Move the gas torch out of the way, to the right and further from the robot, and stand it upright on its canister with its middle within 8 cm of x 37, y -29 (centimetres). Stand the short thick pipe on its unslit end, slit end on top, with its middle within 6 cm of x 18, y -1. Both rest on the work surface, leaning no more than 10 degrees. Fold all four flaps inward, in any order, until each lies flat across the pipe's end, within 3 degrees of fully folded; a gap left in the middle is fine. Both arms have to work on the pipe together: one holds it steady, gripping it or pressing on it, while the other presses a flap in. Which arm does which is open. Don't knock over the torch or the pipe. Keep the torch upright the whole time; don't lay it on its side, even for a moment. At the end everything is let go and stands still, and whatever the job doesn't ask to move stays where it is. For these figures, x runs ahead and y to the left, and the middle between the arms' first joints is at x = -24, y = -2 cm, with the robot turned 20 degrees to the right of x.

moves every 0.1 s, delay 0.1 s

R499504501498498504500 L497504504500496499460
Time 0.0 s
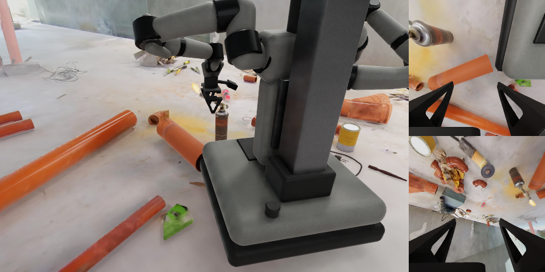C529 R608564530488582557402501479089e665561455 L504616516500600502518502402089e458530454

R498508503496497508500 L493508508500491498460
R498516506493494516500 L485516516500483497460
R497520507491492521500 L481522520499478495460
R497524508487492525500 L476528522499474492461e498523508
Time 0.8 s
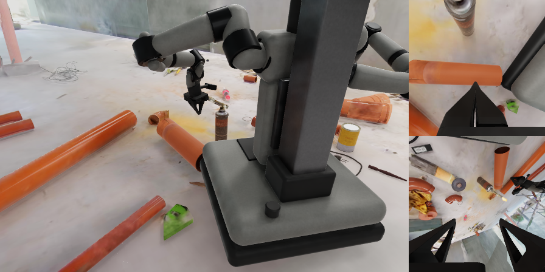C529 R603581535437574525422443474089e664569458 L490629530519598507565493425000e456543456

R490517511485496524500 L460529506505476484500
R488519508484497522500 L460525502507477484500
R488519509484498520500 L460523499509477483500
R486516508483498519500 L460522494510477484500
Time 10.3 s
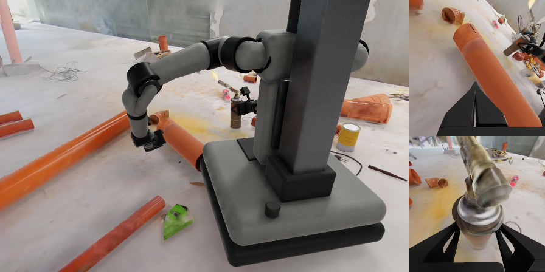C529 R541653604441536572577501564065e602599497 L449657520529547583588453496000e455559437

R501503504
R501502504
R501501502500501500525
R502501501500501500525
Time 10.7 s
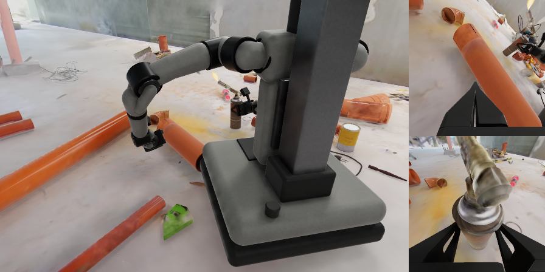C529 R541654605440536572577501564066e601598498 L449657520529547583588453496000e455559437

R502501501500500500523
R504507498498500500506
R505510497
R503509497
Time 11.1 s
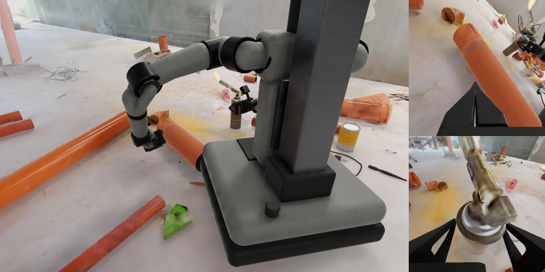C529 R540651606440533573577500564089e600598498 L449657520529547583588453496000e455559437

R503507498
R501504499
R501502499
hold
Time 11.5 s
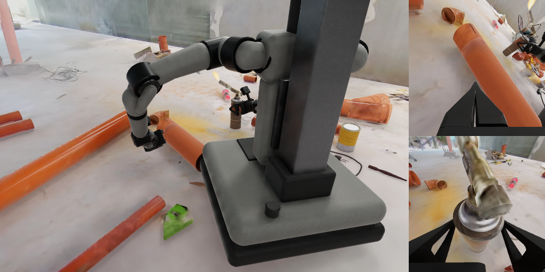C529 R541653606440534572577501563089e601598498 L449657520529547583588453496000e455559437

hold
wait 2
R510496487
R521492473
R528498467500501498460
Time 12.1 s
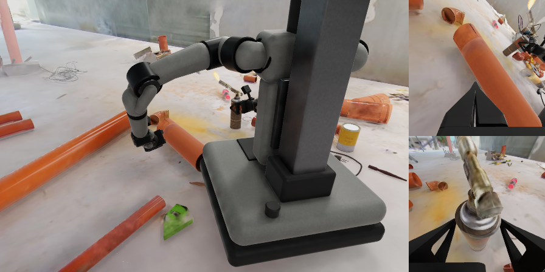C529 R542649604440533573577501564089e604600495 L449657520529547583588453496000e455559437

R528509467498501497460
R509509471497499499460
R492506476496497500460
R475507473493495500460
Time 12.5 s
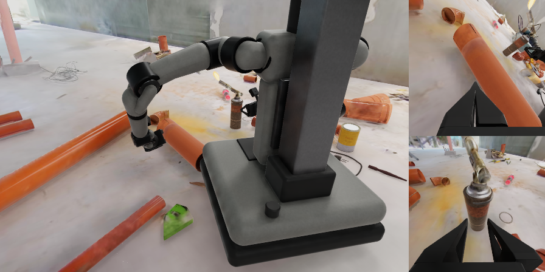C529 R550651592440536571577501564033e616604485 L449657520529547583588453496000e455559437

R465505470492494500474
R459507466490493500494e490505493
R455510465488492500500e485506495
R449509464488491501500
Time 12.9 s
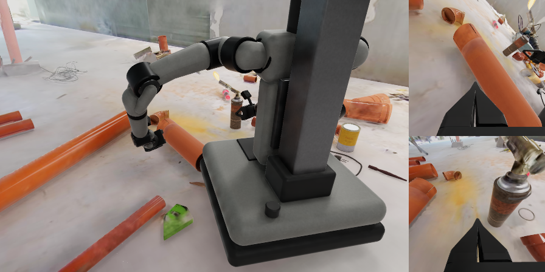C529 R537654581435545561571509570000e615605483 L449657520529547583588453496000e455559437

R447507465489491501500
R452507471490492501500
R456509475490493500500
R455510478490493500500
